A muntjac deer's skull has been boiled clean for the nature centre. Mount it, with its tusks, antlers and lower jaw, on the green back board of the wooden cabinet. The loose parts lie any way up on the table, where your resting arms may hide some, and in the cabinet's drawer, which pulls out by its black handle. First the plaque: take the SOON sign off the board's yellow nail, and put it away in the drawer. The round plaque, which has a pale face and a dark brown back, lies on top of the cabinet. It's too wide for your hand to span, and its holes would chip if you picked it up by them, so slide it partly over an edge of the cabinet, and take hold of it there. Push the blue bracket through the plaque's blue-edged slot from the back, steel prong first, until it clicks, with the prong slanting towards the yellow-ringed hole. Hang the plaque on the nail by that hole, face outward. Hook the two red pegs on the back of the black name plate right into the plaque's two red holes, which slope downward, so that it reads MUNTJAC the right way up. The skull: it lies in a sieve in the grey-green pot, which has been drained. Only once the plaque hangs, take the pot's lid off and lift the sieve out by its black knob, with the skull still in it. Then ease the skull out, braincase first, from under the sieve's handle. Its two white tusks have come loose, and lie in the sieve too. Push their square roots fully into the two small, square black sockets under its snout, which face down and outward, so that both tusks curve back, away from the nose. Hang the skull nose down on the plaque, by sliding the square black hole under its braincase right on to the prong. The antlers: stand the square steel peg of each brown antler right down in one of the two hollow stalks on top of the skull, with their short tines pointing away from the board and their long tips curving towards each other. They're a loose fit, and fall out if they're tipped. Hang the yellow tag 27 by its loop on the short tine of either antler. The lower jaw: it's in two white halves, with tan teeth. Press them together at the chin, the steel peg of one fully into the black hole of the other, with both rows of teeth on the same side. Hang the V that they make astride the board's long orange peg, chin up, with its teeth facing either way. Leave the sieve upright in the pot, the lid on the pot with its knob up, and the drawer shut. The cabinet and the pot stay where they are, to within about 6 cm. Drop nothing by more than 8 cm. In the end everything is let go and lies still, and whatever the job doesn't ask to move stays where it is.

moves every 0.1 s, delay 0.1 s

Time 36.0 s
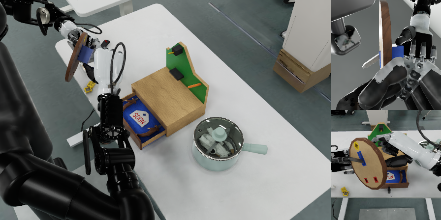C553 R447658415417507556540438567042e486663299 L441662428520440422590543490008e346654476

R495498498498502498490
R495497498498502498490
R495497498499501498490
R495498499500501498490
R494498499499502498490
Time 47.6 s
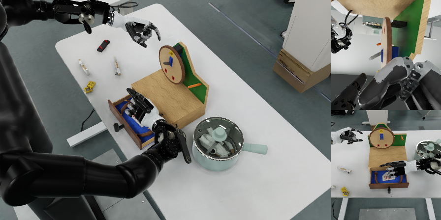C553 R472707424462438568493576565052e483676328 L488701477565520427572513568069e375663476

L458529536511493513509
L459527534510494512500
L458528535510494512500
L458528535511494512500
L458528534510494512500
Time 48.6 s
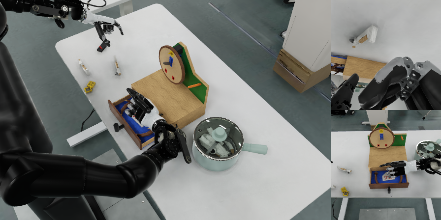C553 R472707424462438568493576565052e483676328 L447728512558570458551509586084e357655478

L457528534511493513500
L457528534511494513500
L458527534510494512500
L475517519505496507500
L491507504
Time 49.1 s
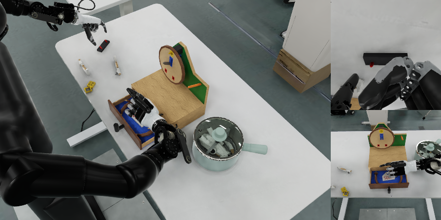C553 R472707424462438568493576565052e483676328 L427741529546586478540502591084e356656478

L498502500
L498501500
L498501500
L498501500
L498501501
L498501501
L498501501
L498501500
L498501500
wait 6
L505511498
L509521496
L510522493
L508517495
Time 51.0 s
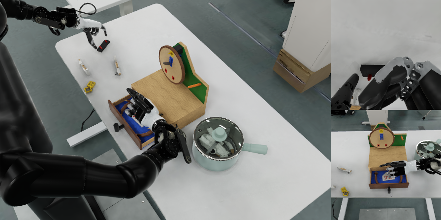C553 R472707424462438568493576565052e483676328 L428747529545587479539502592084e359660478

L505509498500500500460
L502503499500500500460
L500500499500500500460
L500499499500500500460
L500500499500500500460
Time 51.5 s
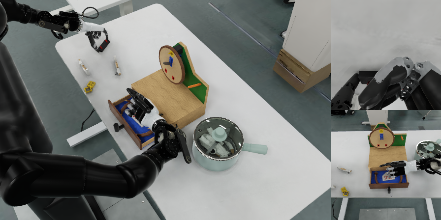C553 R472707424462438568493576565052e483676328 L429750528545587479539502592074e361662477

hold
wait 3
R504511481496506508500 L500486500
R507523462493511516500 L500473499
R507519471493509513500 L506469490497504499490
R502504493496506507500 L510472478494508498490
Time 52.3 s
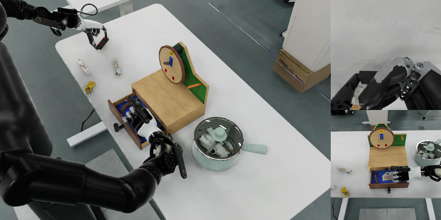C553 R473711417477437574488578562051e483678320 L429744526544587478540503592074e359658478

R498493505499502503500 L516474463490512496490
R499493507 L520474452487515495490
R500496505 L521476450486515495490
R499498502 L520478451487514495490
L520479451487515495490
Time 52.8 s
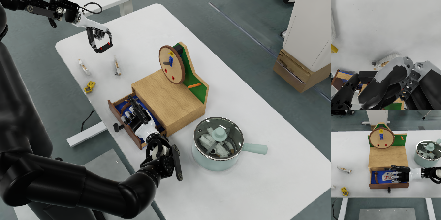C553 R473709418482438576486578561051e483678317 L437732504541576450561519577074e354651479

L521479450487515495490
L521479451487515495490
L521479449487515496490
L521479450487515496490
L522479448486515495490
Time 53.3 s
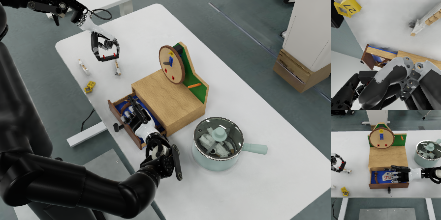C553 R472709418482438576486578561051e483678317 L446723478528558424580530552074e357650479

L522480449486515495490
L521480449487515495490
L521480450487515495490
L521480449486515495490
L521480449486515496490
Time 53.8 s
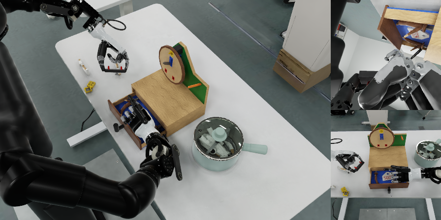C553 R472709418482438576486578561051e483678317 L456713451508535407592532520074e368654478

L521480448486515496490
Re503495501 L522479448486515495490
Re503495501 L521480448486515495490
R502496501 L512488469492509497490
R502498500 L504495490498503499490
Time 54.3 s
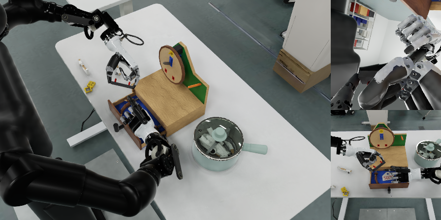C553 R472710418482438577486579560051e484677318 L466704426485512402596527489074e385661474

R502499499 L501498501
R502499499 L501498500
R502499499
R502499500
R502499500
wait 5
R499493507501501499500
R496487514
R495487514501500499500
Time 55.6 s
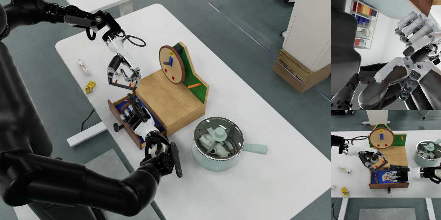C553 R472708420482438576487578561051e484676318 L467704425484512402596526487074e387661473

R496490512
R497494507501500499460
R497497503501500500460
R498500500500500500480
R498500500500500500482
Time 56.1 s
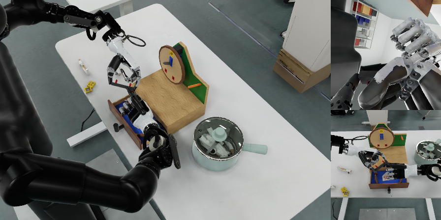C553 R471704424482437576489578562024e485675320 L467703425484511402596526487074e387661473

R499500500500500500482
R499500500500500500482
hold
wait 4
L500500500500500500520
L500500500500500500520
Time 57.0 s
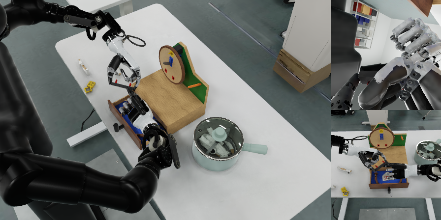C553 R471704424482437576489578562024e485675320 L467703425484511402596526487074e387661473

L500500500500500500515
hold
hold
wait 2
L502498514
L504496528501499500500
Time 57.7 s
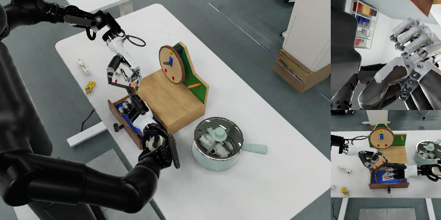C553 R471704424482437576489578562024e485675320 L467703426484511402596526487082e386660474

L501488536507495499500
L496481537513493499500
R510503506493507502490 L491471542520489498500
R520506513485514504490 L487464544524487498500e457452513
R528505514481518504490 L488470534518490498500e468462507
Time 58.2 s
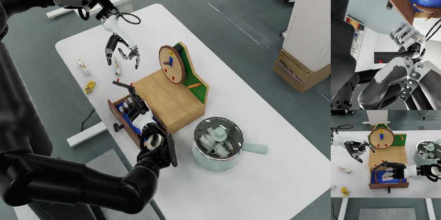C553 R473706426489443581491582556024e485673319 L465695445496534406596526506082e379651477

R531504516479519504490 L491481522512494499500
R531503517479519504490 L495493509506498500500
R530502518480520504490 L499496503
R532504520478521505490
R532505523476521505490
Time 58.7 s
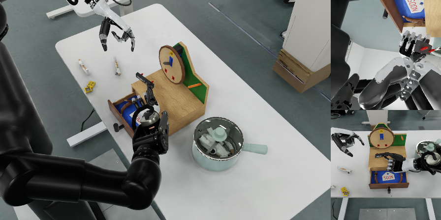C553 R490711434528481594496598521024e488665321 L462688453504548412596523517083e370641479

R528503523481517503490
R521503522487512502490
R518508518493506501490
R515509517498502500490e494491527
R508506509e497492516
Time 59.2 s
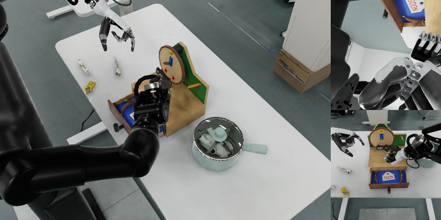C553 R504716442550508586492600495024e487661336 L462688453504548412596523517083e370641479

R502494507
R500497502
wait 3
R500499501
R501500502
R500501503500499501490
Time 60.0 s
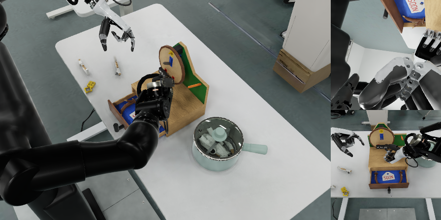C553 R505717444551507586493600496024e486659340 L462688453504548412596523517083e370641479

R500501502
R501500502e500492504
R501501501e500491505
R503496503
R502499502
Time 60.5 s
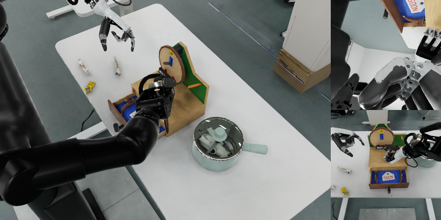C553 R506717445550508586492600495024e486657342 L462688453504548412596523517083e370641479

R501501502
R501502502
hold
R501501501
R501502501e499494504
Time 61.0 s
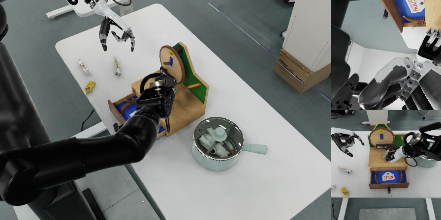C553 R507718446550508586492600496024e485657343 L462688453504548412596523517083e370641479

R501502501e499493504
R502499502
R502501501
R501501501
R501501501
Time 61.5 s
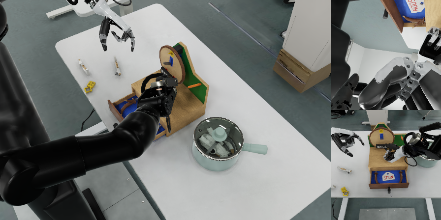C553 R507718446550508586492600496024e485656345 L462688453504548412596523517083e370641479

R501502501501500499490
R501502501
R502502501501500498490
R502502501
R502502500
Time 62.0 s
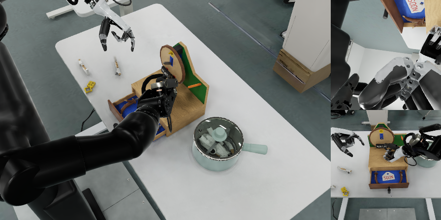C553 R508718447550505586494600497024e484657345 L462688453504548412596523517083e370641479

R502502501500500499490
R501502501
R500502501501500499490
R501502501501500498490
R502502501e499498503
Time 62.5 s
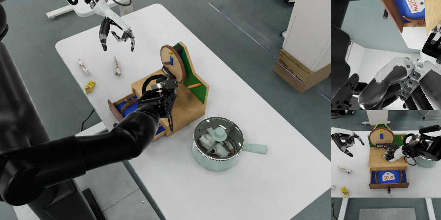C553 R509719448550503587496600499024e484657346 L462688453504548412596523517083e370641479

R502502501501500499490
R502500502
R502501501501500498490
R502501500
hold
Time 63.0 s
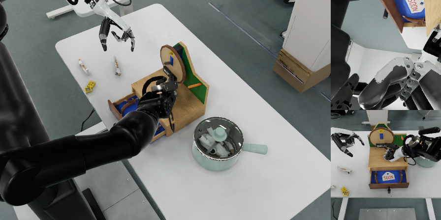C553 R510719448550501587498600500024e484657346 L462688453504548412596523517083e370641479

hold
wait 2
R501501500500500499520
R501501500500500500520
R500500500500500500511
hold
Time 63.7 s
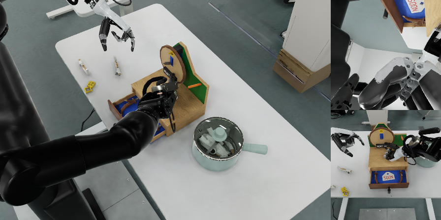C553 R510719448550500587499600500031e484657346 L462688453504548412596523517083e370641479

hold
hold
R493500488
R487500476
R497500469496494495520
R507499469492489490520
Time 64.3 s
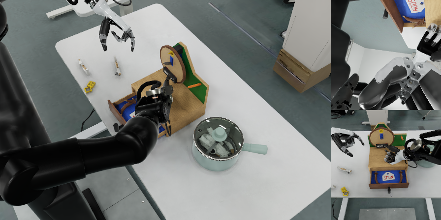C553 R506720443547501588501600499036e486655341 L462688453504548412596523517083e370641479

R518492472489484484511
R522491473487479480500
R526487477487478480500
R524488479487478481500
R523488480488479480500
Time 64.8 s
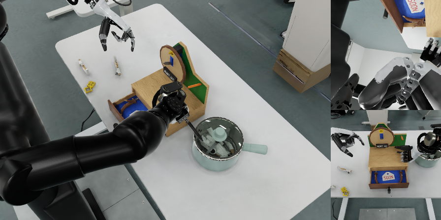C553 R514720428515513598535592482048e488644338 L462688453504548412596523517083e370641479

R521490480487479481500
R521491479487478481500
R520491480487478481500
R519492480487478481500
R519492481487478481500
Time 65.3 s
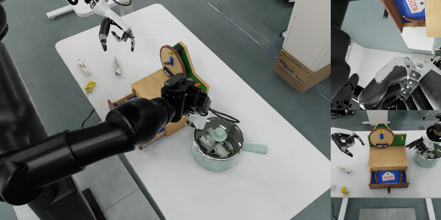C553 R525717415484539591572568484048e486635340 L462688453504548412596523517083e370641479

R518492481487478481500e491483511
R518492481487478481500e491482510
R516490485488477481500
R517493482487478481500
R517494480487478482500
